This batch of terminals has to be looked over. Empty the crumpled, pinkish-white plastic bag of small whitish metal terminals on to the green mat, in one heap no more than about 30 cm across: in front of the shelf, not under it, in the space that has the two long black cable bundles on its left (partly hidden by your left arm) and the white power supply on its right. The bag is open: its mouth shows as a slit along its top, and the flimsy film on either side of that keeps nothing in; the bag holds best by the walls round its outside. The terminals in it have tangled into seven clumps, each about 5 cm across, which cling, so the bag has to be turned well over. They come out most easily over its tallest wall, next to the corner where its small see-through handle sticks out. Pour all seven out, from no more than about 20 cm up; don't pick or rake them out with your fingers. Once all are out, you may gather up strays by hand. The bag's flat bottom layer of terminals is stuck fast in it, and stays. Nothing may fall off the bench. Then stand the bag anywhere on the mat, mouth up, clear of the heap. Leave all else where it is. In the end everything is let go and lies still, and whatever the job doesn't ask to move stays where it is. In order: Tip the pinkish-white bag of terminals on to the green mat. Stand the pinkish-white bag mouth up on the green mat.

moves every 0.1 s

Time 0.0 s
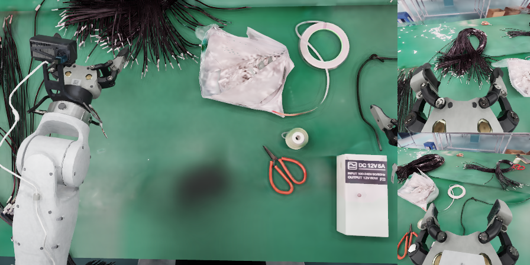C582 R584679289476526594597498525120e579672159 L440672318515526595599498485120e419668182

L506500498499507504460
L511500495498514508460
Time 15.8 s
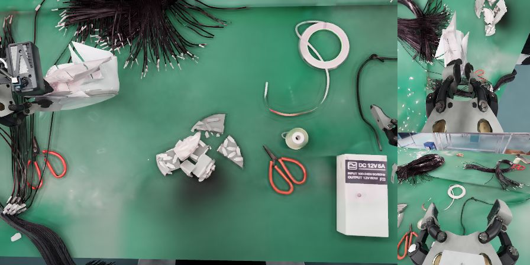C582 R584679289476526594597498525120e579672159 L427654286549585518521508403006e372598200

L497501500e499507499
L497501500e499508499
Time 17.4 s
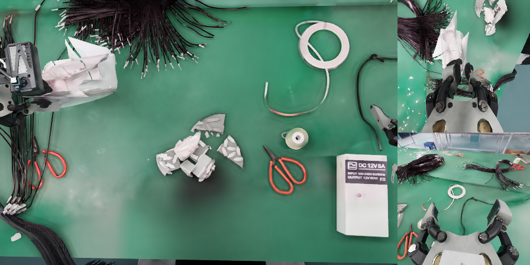C582 R584679289476526594597498525120e579672159 L426654286549586518522508403006e372598200

Le500509499
Le500509499
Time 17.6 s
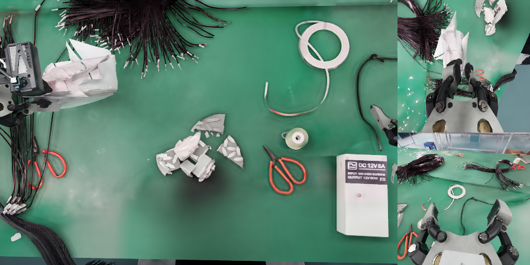C582 R584679289476526594597498525120e579672159 L426654286549586518522508403006e372598200

Le500509499
Le500509499
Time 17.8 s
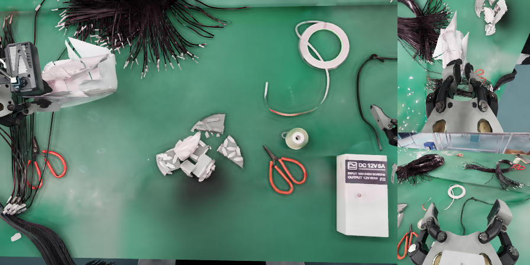C582 R584679289476526594597498525120e579672159 L426654286549586518522508403006e372598200

Le500509499
Le500509499
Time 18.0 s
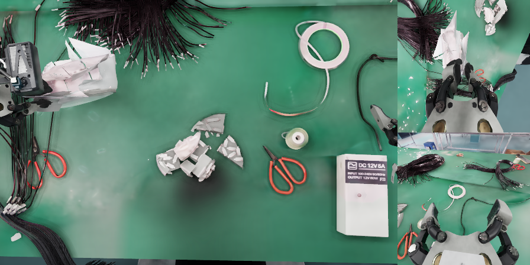C582 R584679289476526594597498525120e579672159 L426654286549586518522508403006e372598200

Le500509499
Le500509499
Le500509499
Le500509499
Le500509499
Le500509499
Le500509499
Le500509499
Le500509499
Le500509499
Le500509499
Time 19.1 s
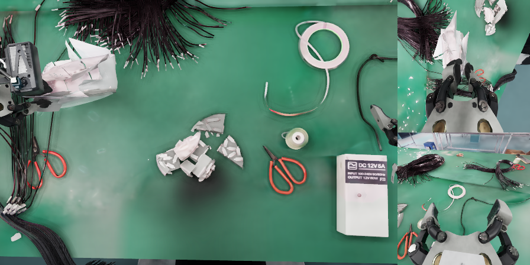C582 R584679289476526594597498525120e579672159 L426654286549586518522508403006e372598200

L497515499
L495530499500502500495
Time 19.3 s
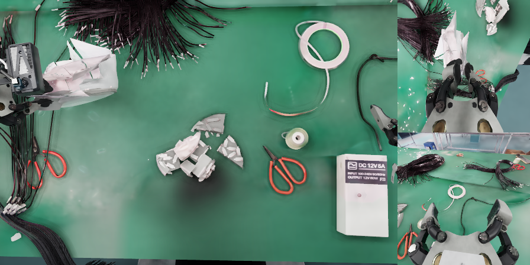C582 R584679289476526594597498525120e579672159 L426657287549585518521509403006e372598200

L495526496
L497524495
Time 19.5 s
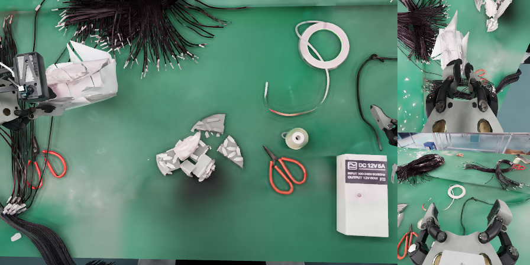C582 R584679289476526594597498525120e579672159 L424663286549585517520508402006e372598200

L498528496501502500495
L498530493
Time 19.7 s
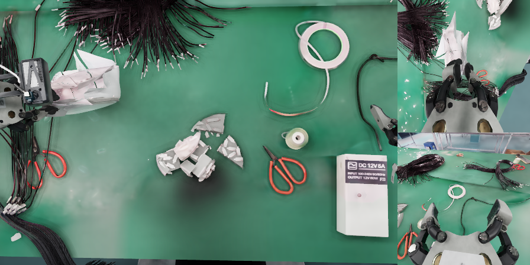C582 R584679289476526594597498525120e579672159 L424668285549585518519509402006e372599200

L500528485
L502528480
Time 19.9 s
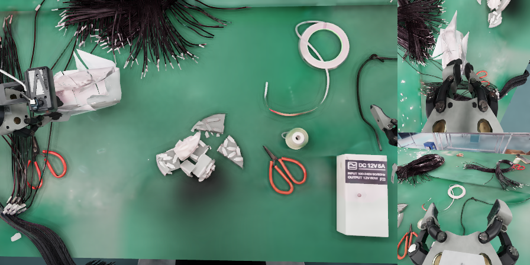C582 R584679289476526594597498525120e579672159 L424673283549585518519510402006e372600199

L502524480
L505518475
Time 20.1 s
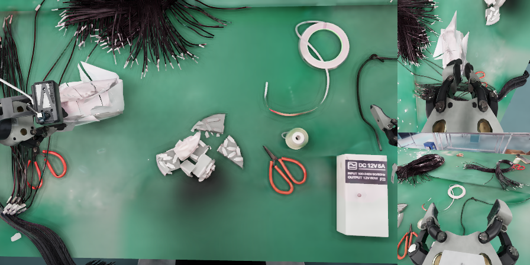C582 R584679289476526594597498525120e579672159 L424677279549585518519509402006e371601196

L506514470
L506513470
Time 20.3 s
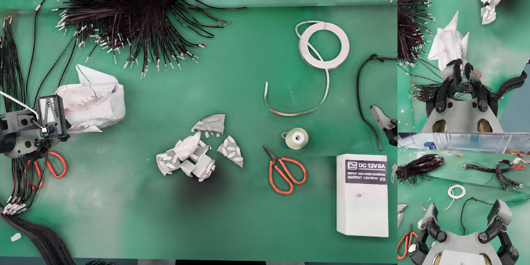C582 R584679289476526594597498525120e579672159 L425680273549585518519509402006e370601193

L506519474
L505526476
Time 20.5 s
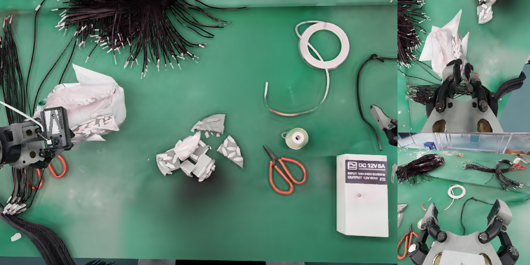C582 R584679289476526594597498525120e579672159 L426684269549585518519510402006e369601190

L504526477
L504528482
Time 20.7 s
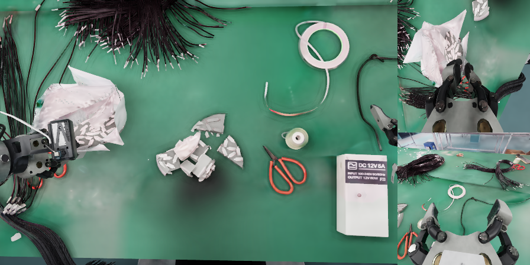C582 R584679289476526594597498525120e579672159 L426689266549585518519510402006e369601189

L504533485
L503530486
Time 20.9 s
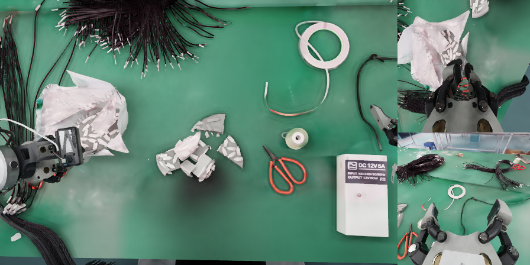C582 R584679289476526594597498525120e579672159 L427695263549585518519510402006e369602190

L502527491
L501525496
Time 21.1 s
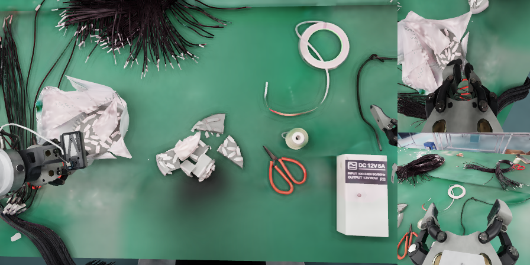C582 R584679289476526594597498525120e579672159 L427698263549585518519510402006e370603191

L501523495
L501518496
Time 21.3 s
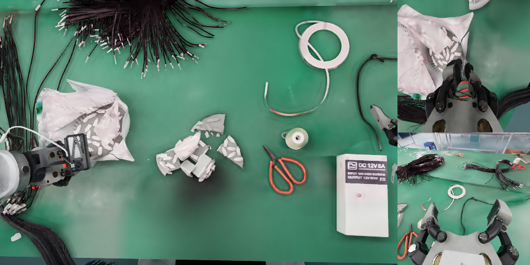C582 R584679289476526594597498525120e579672159 L427703262549585517519509402006e370604193

L501515497
L501513498
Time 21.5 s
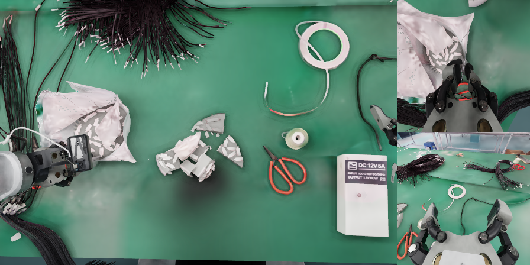C582 R584679289476526594597498525120e579672159 L427706262549585517519509402006e371605194

L501511498
L501509498
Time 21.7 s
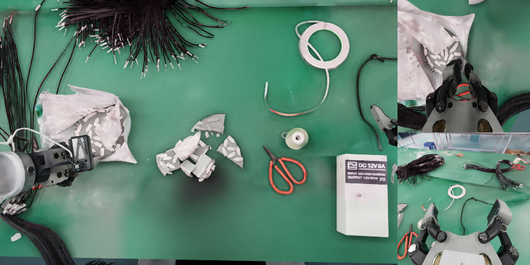C582 R584679289476526594597498525120e579672159 L427707262549585517519509402006e371606195

L501509498
L501510498
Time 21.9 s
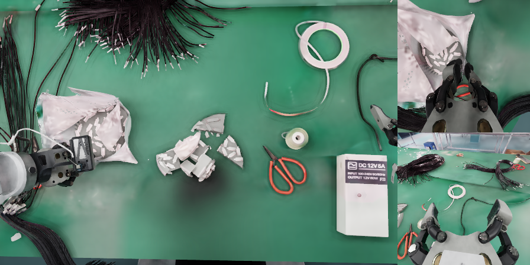C582 R584679289476526594597498525120e579672159 L427709262549585517519509402006e371606195

L501510498
L500507498
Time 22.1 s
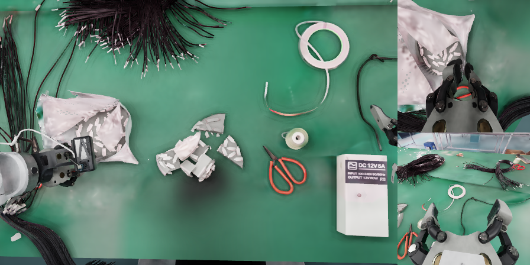C582 R584679289476526594597498525120e579672159 L427710262549585517519509402006e371607196

L500504498
L501502498
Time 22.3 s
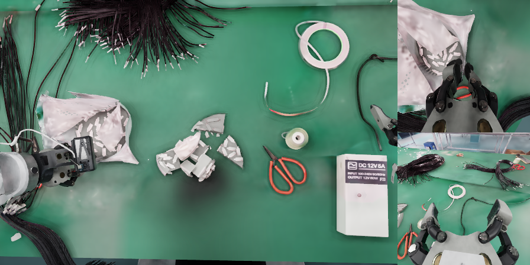C582 R584679289476526594597498525120e579672159 L427711262549585517519509402006e371607196

L501502498
L501502498
L501502498
L500501498
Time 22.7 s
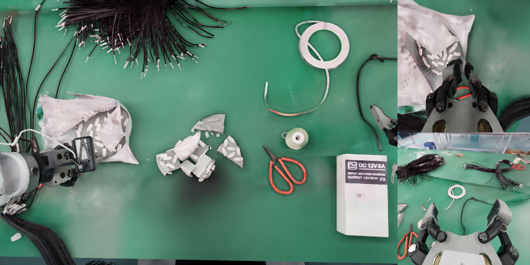C582 R584679289476526594597498525120e579672159 L427711262549585517519509402006e371607197

hold
hold
L500501499499501500540
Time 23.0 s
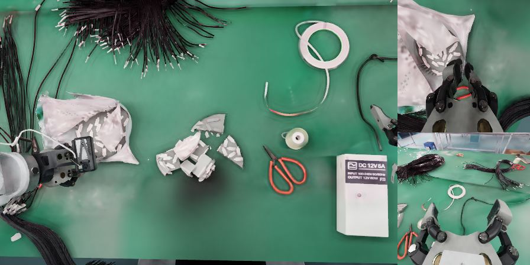C582 R584679289476526594597498525120e579672159 L427711262549585517519509402006e371607197

L500501499499501500540
L499500502500500500531
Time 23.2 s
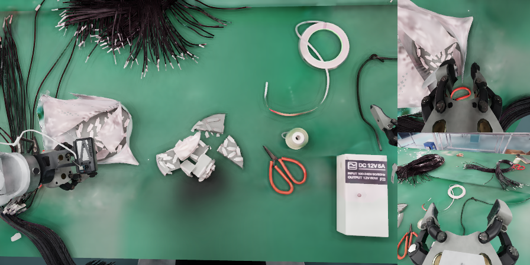C582 R584679289476526594597498525120e579672159 L428711261550585516518508402038e372607197

L498499502501500500511
L500499502
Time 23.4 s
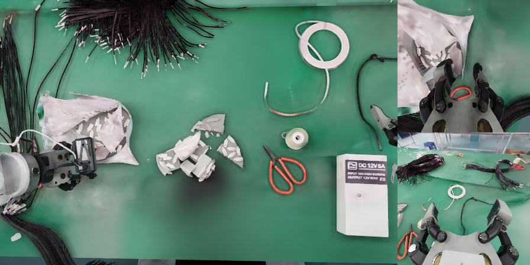C582 R584679289476526594597498525120e579672159 L427711261549585516518508402044e371607197

hold
hold
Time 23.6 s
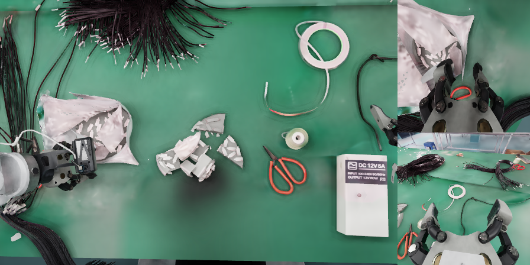C582 R584679289476526594597498525120e579672159 L427711261549585516518508402044e371607197

hold
L498487500
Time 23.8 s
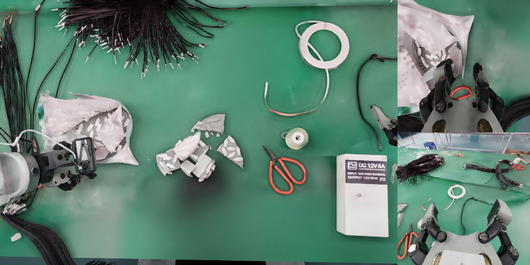C582 R584679289476526594597498525120e579672159 L427711261549585516518508402044e371607196

L495475499
L492465500
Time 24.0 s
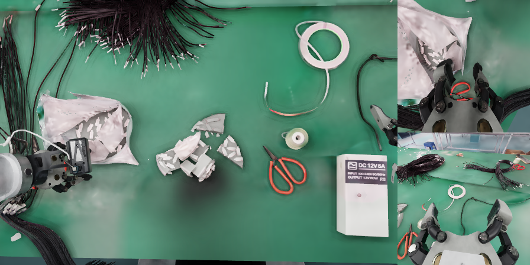C582 R584679289476526594597498525120e579672159 L426707260549586515518507402044e371605194

L491463500
L489462499
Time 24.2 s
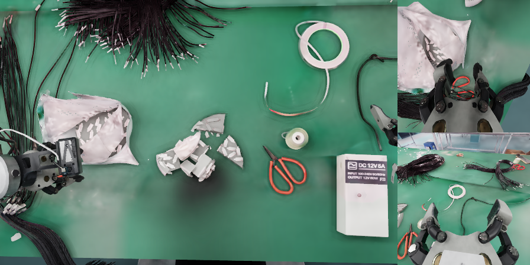C582 R584679289476526594597498525120e579672159 L424699259549586515518507402044e369602188

L487461499
L484460498
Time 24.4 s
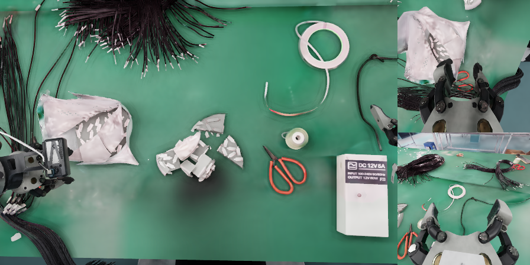C582 R584679289476526594597498525120e579672159 L421691258550586515518507402044e368600183

L483460498
L490475500
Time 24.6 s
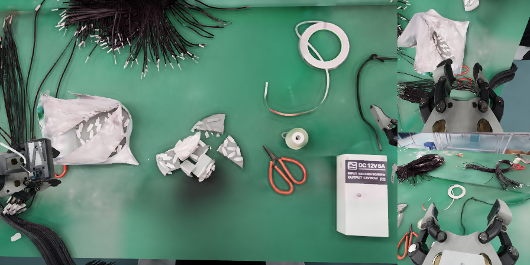C582 R584679289476526594597498525120e579672159 L418685257550585515518507402044e368599179

L497490502
hold
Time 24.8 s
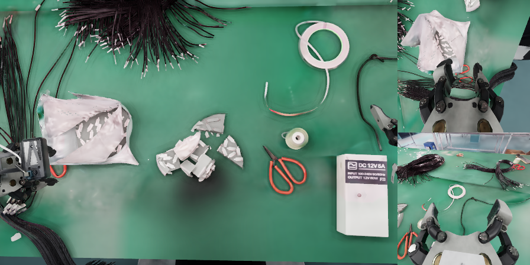C582 R584679289476526594597498525120e579672159 L417683258549585516518508402044e368598178

hold
hold
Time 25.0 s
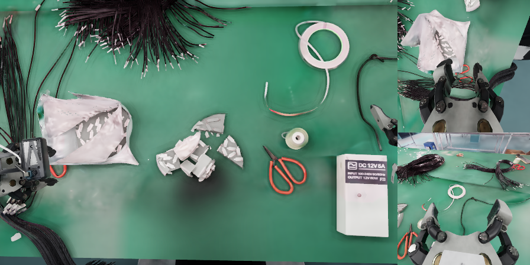C582 R584679289476526594597498525120e579672159 L417683258549585516518508402044e368598178

hold
hold
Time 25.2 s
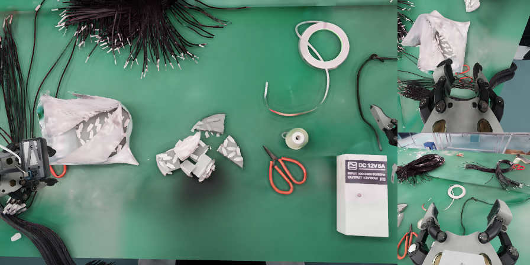C582 R584679289476526594597498525120e579672159 L417683258550585516518508402044e368598178

hold
hold
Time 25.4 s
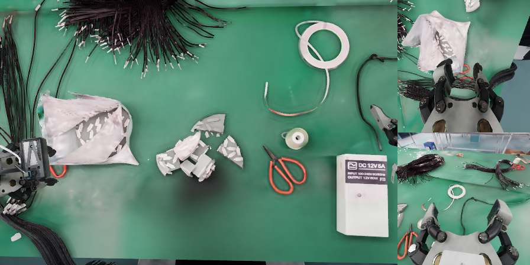C582 R584679289476526594597498525120e579672159 L417683258550585516518508402044e368598178

hold
hold
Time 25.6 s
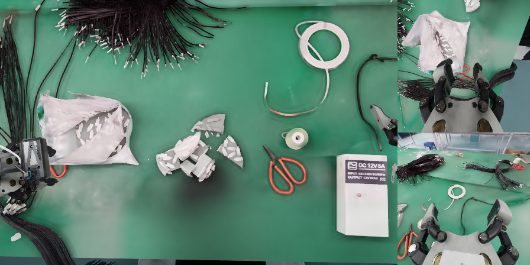C582 R584679289476526594597498525120e579672159 L417683258550585516518508402044e368598178

hold
hold
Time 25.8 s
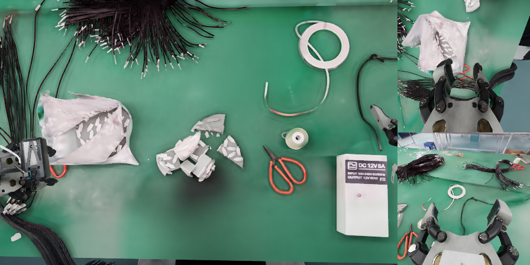C582 R584679289476526594597498525120e579672159 L417683258550585516518508402044e368598178

done
